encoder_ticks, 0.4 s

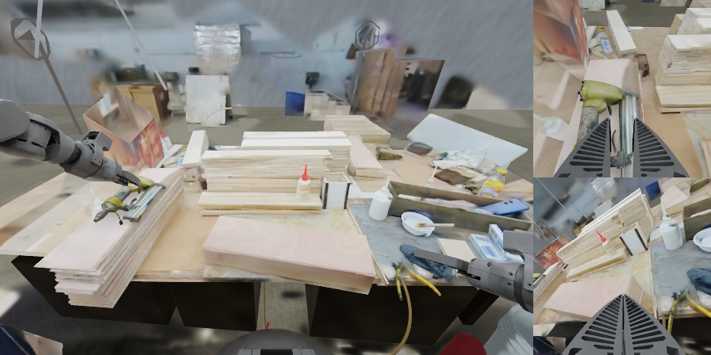R joints -112 -28 55 -128 68 -61 25, 262 -372 204, 78 41 -48, 14 -85 -51, 0. L joints 23 75 32 -84 -77 63 -1, 529 507 258, 66 -3 -75, -4 -100 0, 38. Base. Camera -118 24 659, 86 0 -51, 0 -100 0
768,1733,2670,593,2825,1354,2331,0,2312,2899,2416,1095,1172,2763,2035,38,0,0,2048

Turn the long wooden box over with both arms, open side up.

746,1715,2666,598,2849,1381,2317,0,2441,2933,2301,1018,1074,2745,2080,28,0,0,2048
